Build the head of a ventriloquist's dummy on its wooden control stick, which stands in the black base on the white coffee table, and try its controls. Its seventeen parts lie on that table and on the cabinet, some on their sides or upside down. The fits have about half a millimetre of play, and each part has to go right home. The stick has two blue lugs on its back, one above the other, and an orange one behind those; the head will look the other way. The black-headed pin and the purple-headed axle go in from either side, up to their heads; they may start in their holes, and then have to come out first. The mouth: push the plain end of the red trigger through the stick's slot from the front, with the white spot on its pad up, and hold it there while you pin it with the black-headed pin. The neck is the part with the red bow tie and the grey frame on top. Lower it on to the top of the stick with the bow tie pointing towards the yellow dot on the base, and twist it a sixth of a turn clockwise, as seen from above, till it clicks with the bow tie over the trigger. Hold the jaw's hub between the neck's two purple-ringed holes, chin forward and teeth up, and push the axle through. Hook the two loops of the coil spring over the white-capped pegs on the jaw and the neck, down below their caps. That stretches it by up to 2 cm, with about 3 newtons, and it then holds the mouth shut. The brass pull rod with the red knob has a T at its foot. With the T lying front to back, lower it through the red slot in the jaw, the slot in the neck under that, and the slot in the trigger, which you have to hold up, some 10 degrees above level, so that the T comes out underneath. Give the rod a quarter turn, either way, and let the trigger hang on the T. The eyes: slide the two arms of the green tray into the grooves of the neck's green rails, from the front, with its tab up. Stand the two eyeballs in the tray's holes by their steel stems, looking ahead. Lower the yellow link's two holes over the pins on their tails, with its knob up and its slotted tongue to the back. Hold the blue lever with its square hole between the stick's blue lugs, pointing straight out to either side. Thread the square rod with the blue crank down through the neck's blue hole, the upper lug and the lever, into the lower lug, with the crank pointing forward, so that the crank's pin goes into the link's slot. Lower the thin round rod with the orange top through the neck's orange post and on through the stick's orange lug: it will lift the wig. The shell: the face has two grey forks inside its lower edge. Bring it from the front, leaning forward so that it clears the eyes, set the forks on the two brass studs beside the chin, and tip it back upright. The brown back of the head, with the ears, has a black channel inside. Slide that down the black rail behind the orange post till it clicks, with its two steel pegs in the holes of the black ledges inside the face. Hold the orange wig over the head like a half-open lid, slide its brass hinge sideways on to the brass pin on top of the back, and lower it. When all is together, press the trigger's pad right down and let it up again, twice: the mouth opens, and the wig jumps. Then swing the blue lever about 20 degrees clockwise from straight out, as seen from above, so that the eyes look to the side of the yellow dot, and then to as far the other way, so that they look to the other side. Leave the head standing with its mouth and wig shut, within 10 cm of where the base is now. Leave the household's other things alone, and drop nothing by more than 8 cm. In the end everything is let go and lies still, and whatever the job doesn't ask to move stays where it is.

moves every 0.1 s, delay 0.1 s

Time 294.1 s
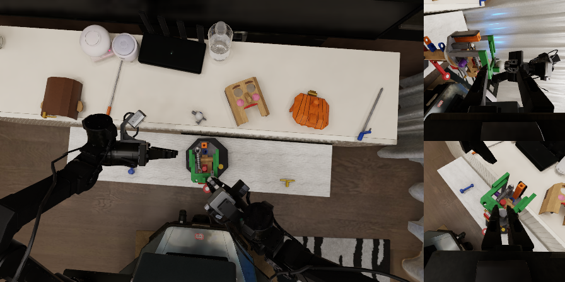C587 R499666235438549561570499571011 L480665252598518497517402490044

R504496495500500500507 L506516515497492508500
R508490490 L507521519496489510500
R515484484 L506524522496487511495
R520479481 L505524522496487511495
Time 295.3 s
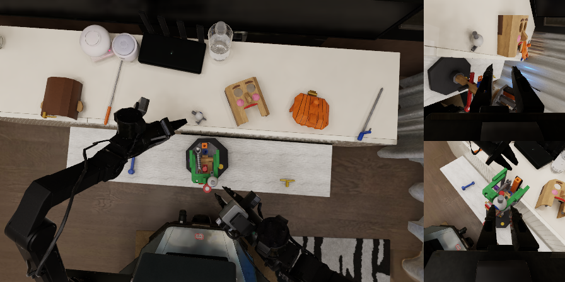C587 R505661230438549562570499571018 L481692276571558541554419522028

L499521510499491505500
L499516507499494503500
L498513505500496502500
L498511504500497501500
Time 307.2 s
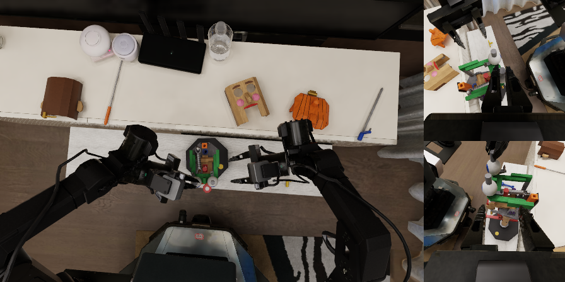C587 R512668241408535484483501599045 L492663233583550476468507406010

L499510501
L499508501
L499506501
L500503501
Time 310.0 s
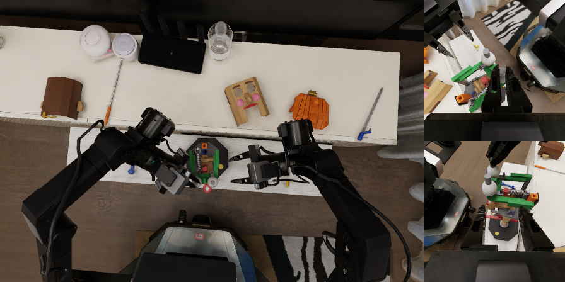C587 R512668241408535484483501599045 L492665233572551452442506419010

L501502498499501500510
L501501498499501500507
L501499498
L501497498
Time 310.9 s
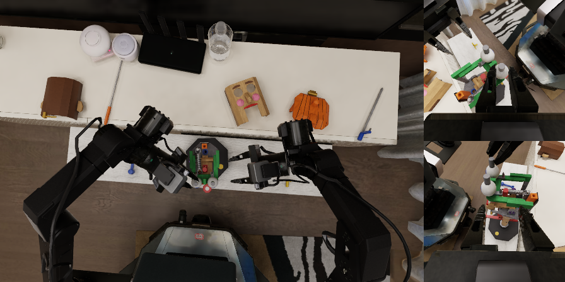C587 R512668241408535484483501599045 L489664234570552451440505420019

L488486512502493503500
L500488507504488506500
L505486498504486505500
L506485496504485503500
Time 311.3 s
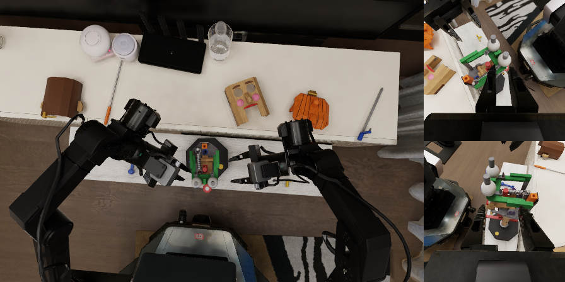C587 R512668241408535484483501599045 L486661239572557461450504413019

L502489494502484502500
L501491493501483501500
L498493491501483500505
L497492490501483498505
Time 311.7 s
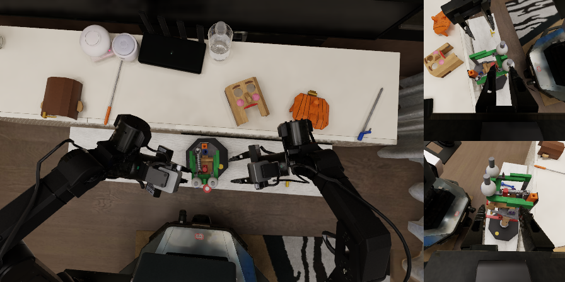C587 R512668241408535484483501599045 L488656238578561484476506403020

L494494489499483496500
L493496489499484495500
L490500488498484495500
L490502487498485494500
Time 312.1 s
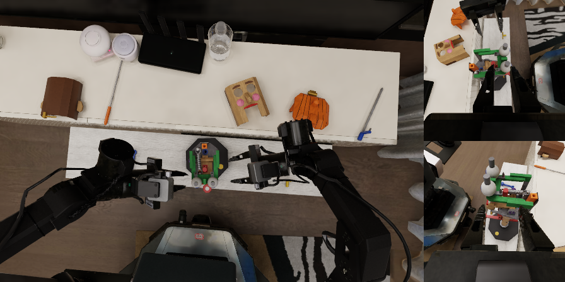C587 R512668241408535484483501599045 L485655236583556504501505400023

L492502489499491496500
L495505491499496498500
L497507495499497498500
L497507497499497498500
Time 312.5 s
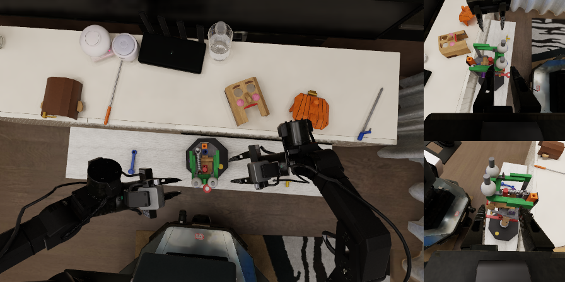C587 R512668241408535484483501599045 L483656234585552511511504401023

L496508496498497499500
L495506498499497499500
L495506498500497499500
L496505498499497499500
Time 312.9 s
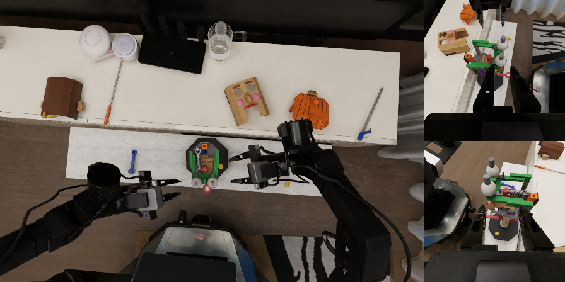C587 R512668241408535484483501599045 L482659233585551514514503401023

L498503498
L499500500
hold
hold
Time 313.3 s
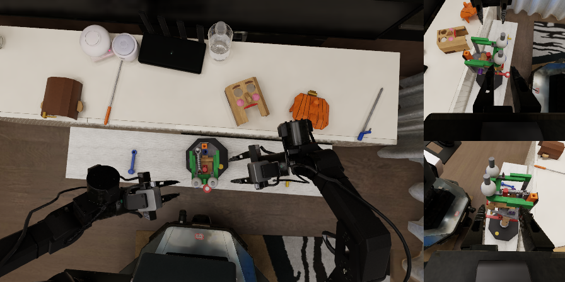C587 R512668241408535484483501599045 L482660232585551514516502401023

L507503501501501499500
L514506502502502499500
L515507502502502499500
L514509499
L511506500
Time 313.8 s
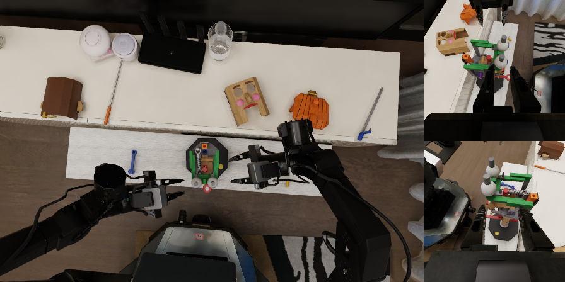C587 R512668241408535484483501599045 L485662233585550514515503401023

L510504500
L507503500
L507502500
L508503500
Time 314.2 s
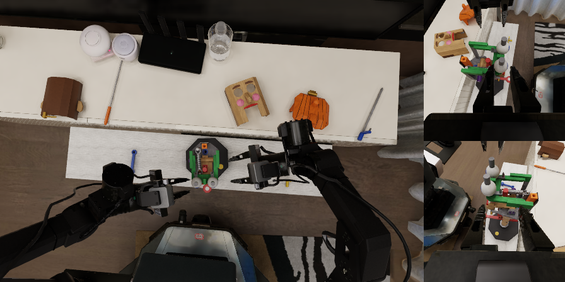C587 R512668241408535484483501599045 L487663233585550514515503401023

L509504500
L509504500
L506502500
L504500500499501500476
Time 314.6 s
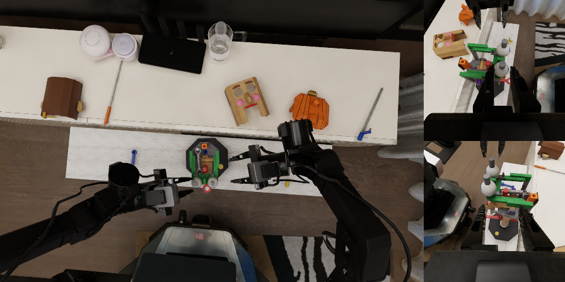C587 R512668241408535484483501599045 L490665233585550514514504401023

L502499500499501500476
L502499500500500500489
L501501499500500500491
L501501498500501500491
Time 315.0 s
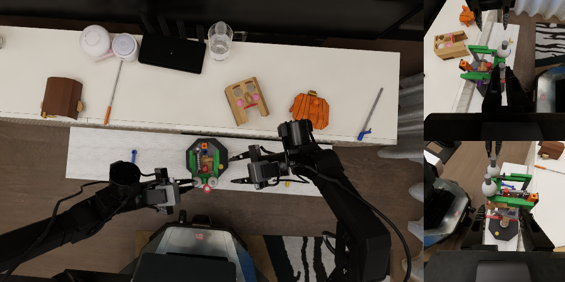C587 R512668241408535484483501599045 L490664234586550514514504401009

L501500499500501500492
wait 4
L500501500499503500492
L499501500499506500492
L498501502499507500492
L498501502499508500492
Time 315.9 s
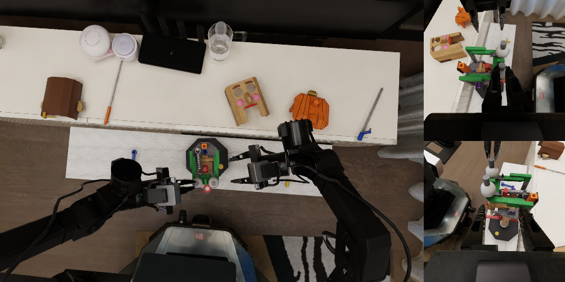C587 R512668241408535484483501599045 L491664233586550509509503400009

L499501502499504500492
L499501503
L499501502
L499501501
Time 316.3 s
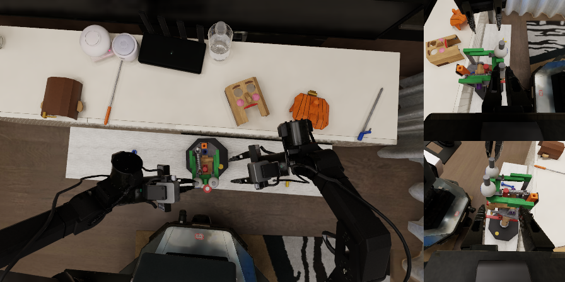C587 R512668241408535484483501599045 L491664234587549504503502400009

L499501501
L499501501
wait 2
R503507501498502498500 L499501501500500500514
R505514502495504495500 L499500501500500500510
R507523502492506492500 L493496500500500500507
R509530503490507489500 L487492498
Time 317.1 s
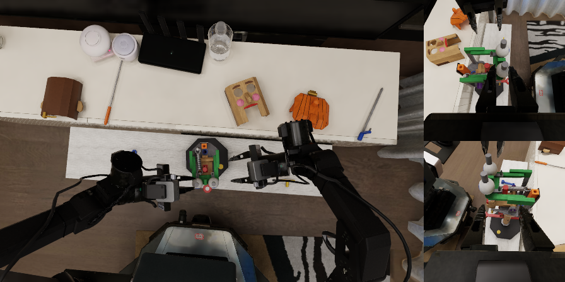C587 R513671241409539486488507599045 L490665234587550504503502400019

R512535502489508488500 L478486498
R513536502489509487500 L473480499
R514537501488511487500 L481487499
R514536501488511488500 L492494500
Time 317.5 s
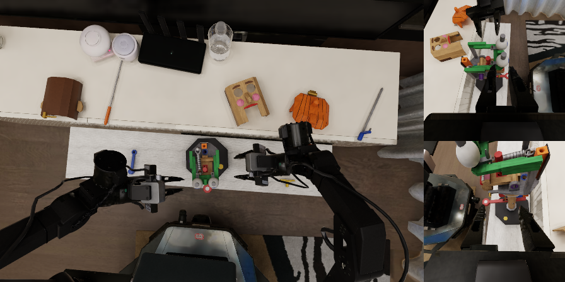C587 R518684243415552490503523597045 L482659234587549505504503400019

R516535500489511488495
R517535499489511487495 L500501498
R518533498489512487500
R518532498490512488500
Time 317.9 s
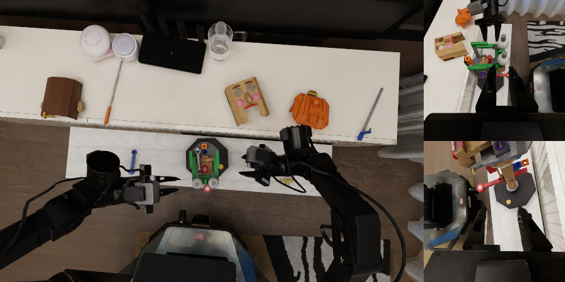C587 R524696243424565494524535590041 L482659234587549505504503400019

R519532497491512488500
R520532496490512488500
R521530495490513488500
R521530495491514488500
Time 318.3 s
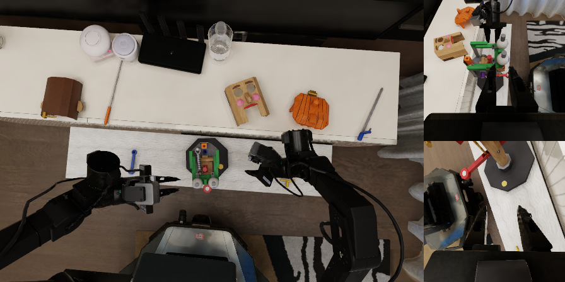C587 R531707242435576498545541580041 L482659234587549505504503400019

R522528493492514488495
R522527492492513488495
R523526492492514489495
R523525492492514489500
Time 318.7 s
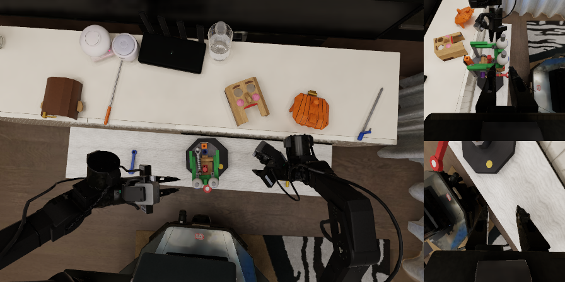C587 R538716240446584501563540566037 L482659234587549505504503400019

R524524490492514488500
R524523490493515488500
R524521489494515488500
R525520489494515488500
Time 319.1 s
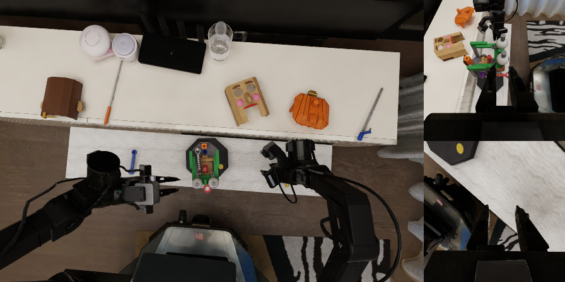C587 R547724238461592502581533548035 L482659234587549505504503400019

R525518488495515489494
R526517488495515489494
R526516486495515488500
R524514486496514489500
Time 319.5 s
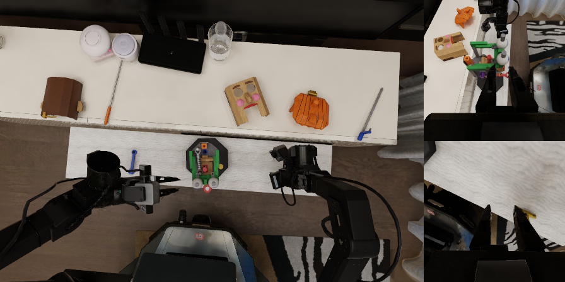C587 R558731234479598503595520524030 L482659234587549505504503400019

R515509490498509493500
R514506491498508494500
R514505492498509493500
R515505491498508493500
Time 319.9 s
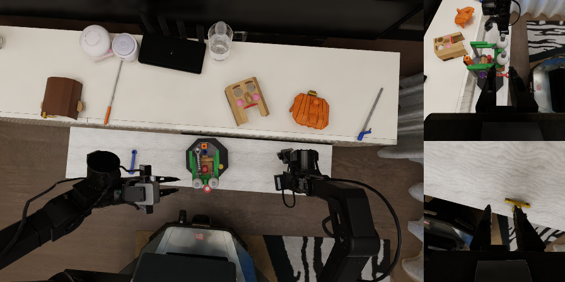C587 R563733231488599503599512512030 L482659234587549505504503400019

R511504492499506495500
R510502494499505496500
R509500494499505497500
R509498495499505497500
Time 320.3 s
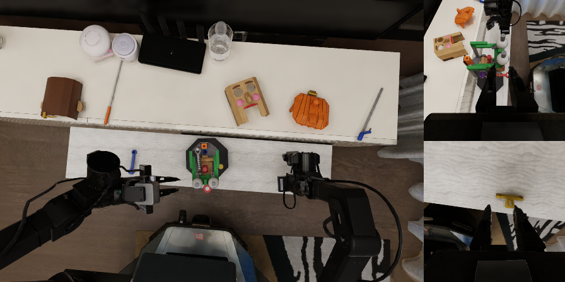C587 R567734229495600502600505503030 L482659234587549505504503400019

R508497495500505496500
R508497496500504496500
R505497497500503497500
R503498499
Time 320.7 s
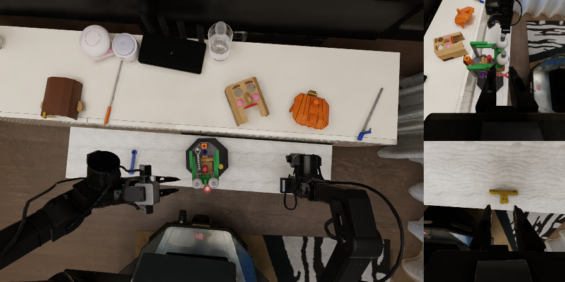C587 R569734227499600501600501498030 L482659234587549505504503400019

R502499499
hold
hold
hold
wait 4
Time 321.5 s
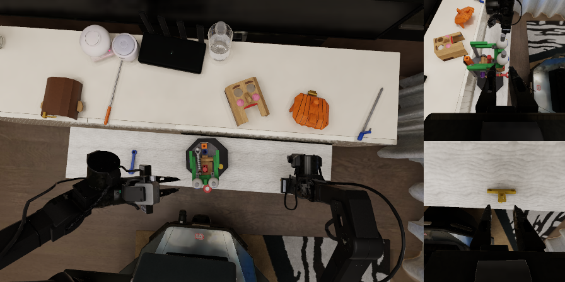C587 R570734227500600501600500497030 L482659234587549505504503400019

R501509500
R502516500
R502518498
R501517496
R499515498
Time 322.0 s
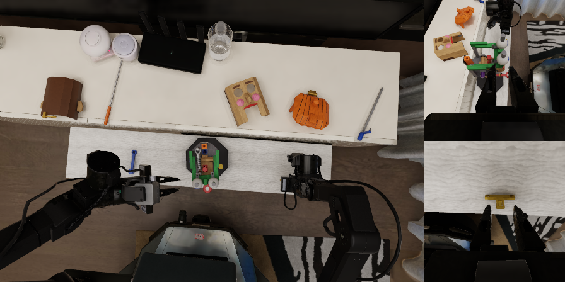C587 R571738227500600503600500496030 L482659234587549505504503400019

R499513498
R499509498
R499508499
R499509500
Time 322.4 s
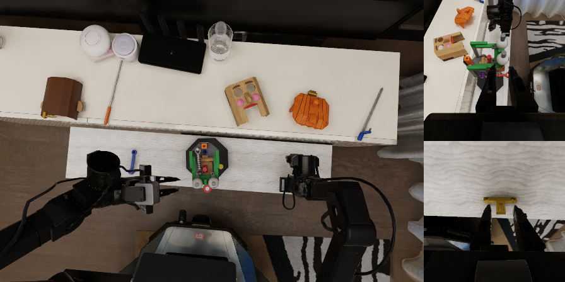C587 R571741227500600502600500496030 L482659234587549505504503400019

R499510500
R499510500
R499507499
R499504500499499501470
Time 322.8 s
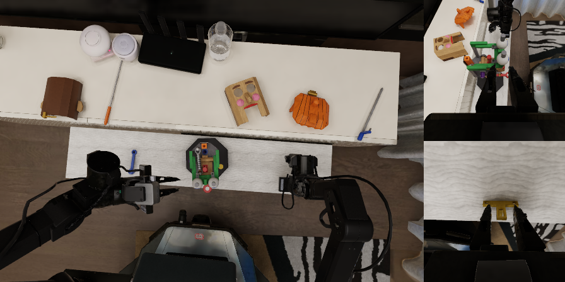C587 R570744227500600501600500496030 L482659234587549505504503400019

R499502500499499501470
R499502501500500500483
R500502501500500500488
R499502500499499501488
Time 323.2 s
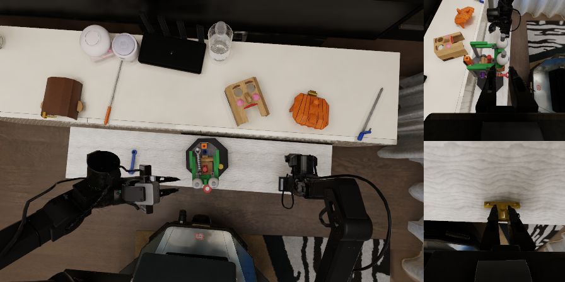C587 R570744227500600501600500497013 L482659234587549505504503400019

R499502500499500501488
hold
hold
hold
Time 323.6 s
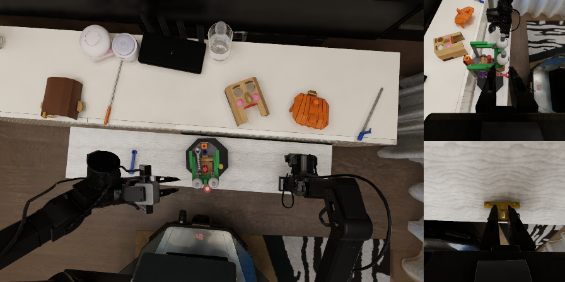C587 R570744227500600501600500497013 L482659234587549505504503400019

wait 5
R500488499 L502492502505501500500
R501475499 L503484504509502500500
R495464505501503503490 L506477505514503499500
R488459513503506507490 L508470508518503498500
R481460517503510511490 L511470508519504499500
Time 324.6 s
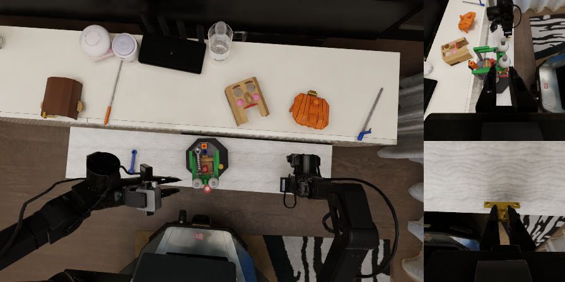C587 R570737226497600499600503494013 L483655235587549507500516401019

R478462519504512513490 L512472508518504499500
R477463518503512513490 L515477507517504500505
R477464516501511513490 L517482506517504501505
R476463515500511514490 L520486505518505501500
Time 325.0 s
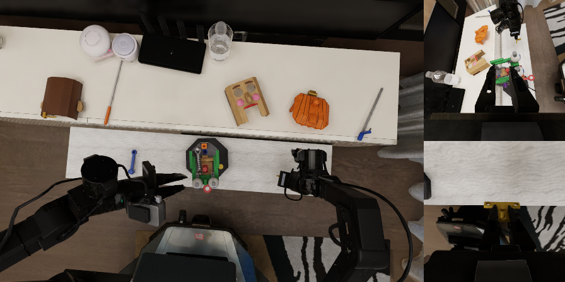C587 R561723232479598503594521474013 L488645238587546516494544410023

R477463514500511514490 L523491504517505502500
R486474509501506509490 L516495502510503502500
R486474507500506508490 L519497501510503502500
R482469506498509512490 L524501502514504503500
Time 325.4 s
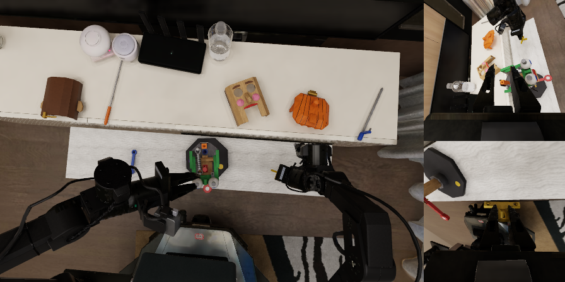C587 R555714236466594505587533463013 L494643239587546519487557419023

R485474506499506509490 L521501500509503502500
R487472507499506508490 L524508497508504504500
R483468505497508511490 L529511496512505505500
R486473504499506509490 L525507496509504503500
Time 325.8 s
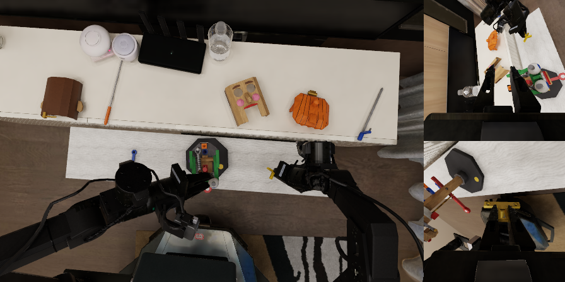C587 R549705237455589505577542452013 L502645239585548522480569430023

R487473504499505508490 L525515492507504504500
R486471502497506510490 L526517492509505505500
R486469503497506510490 L528516490509505505500
R486466502497506510490 L526519489507505505500
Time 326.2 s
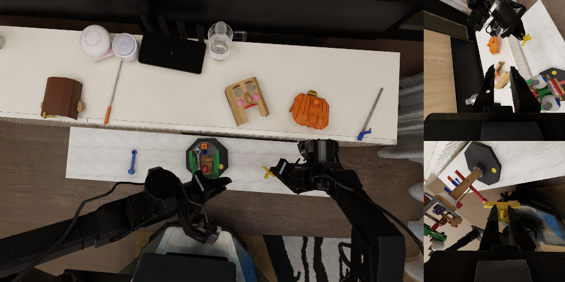C587 R544696238444583506566548443013 L512651236583550522470575441023

R484462501496507512490 L524518489506505504500
R487469501497505509490 L517512493504503502500
R488467500497504509490 L509505497
R486464498495505511490 L503500500
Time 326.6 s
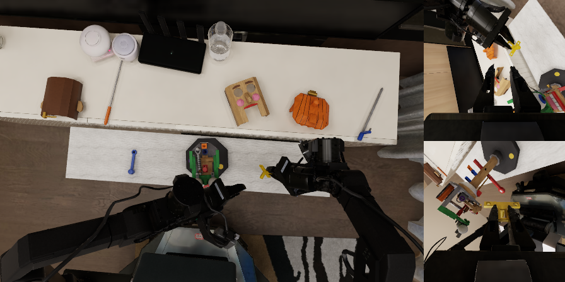C587 R538684239433574506552552433013 L519659232582554520462576448023

R488468498496504510490 L501497502
R491471498497503508490 L500496502
R492474497496503507490 L500497501
R492475498497503507490 L500497501
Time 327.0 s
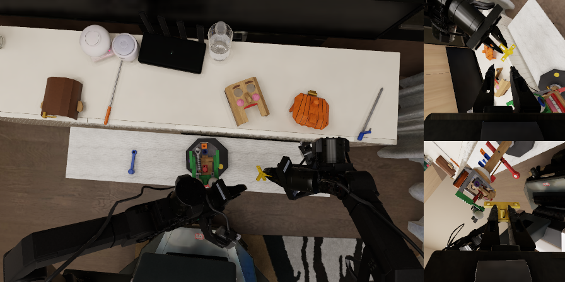C587 R535675238426567505543553427013 L519659232582554521463577448023

R493478498498502506490 L500497501
R495483498499501504490
R496486498499501503490
R496487498499501503490
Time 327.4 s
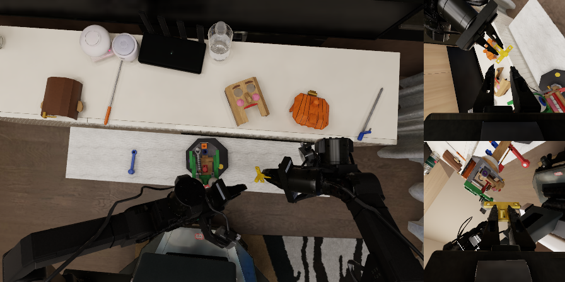C587 R533669238422562505536552423013 L519658232582553521463577448023

R496487497499501503490
R496488497499501503490
R496488497499501504490
R497488498499500503490
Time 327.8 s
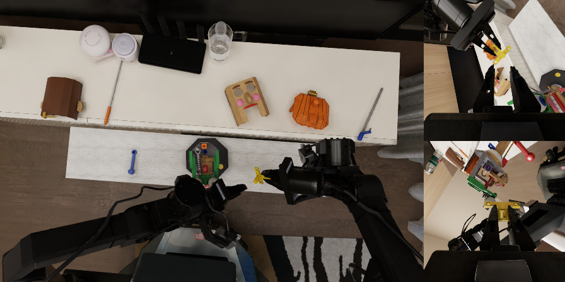C587 R532666238420559506533552421013 L519658232582553521463577448023

R498491498
R499494499
R499496499
R499496499
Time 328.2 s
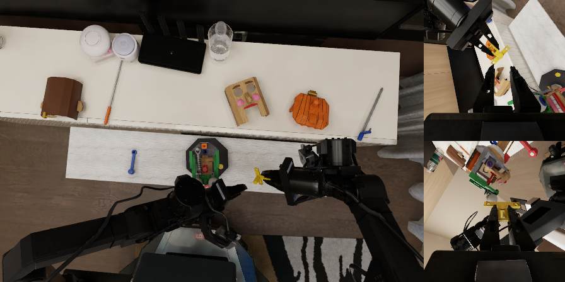C587 R532664237419559505532551421013 L519658232582553521463577448023

R499496499
R499496499
R499497499
R499497499
hold
